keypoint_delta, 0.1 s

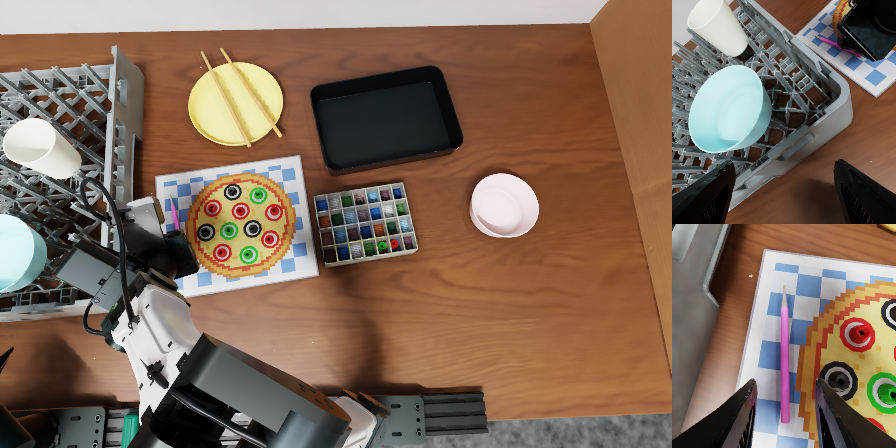R -271 647 151, -17 77 62, 95 -3 30, 34. L -426 500 -18, 9 65 75, 82 38 -43, 59. Camera 699, 2 96 27, 100 -2 0

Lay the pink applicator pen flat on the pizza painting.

R501455500483491503498495508 L500500500504502498497499502
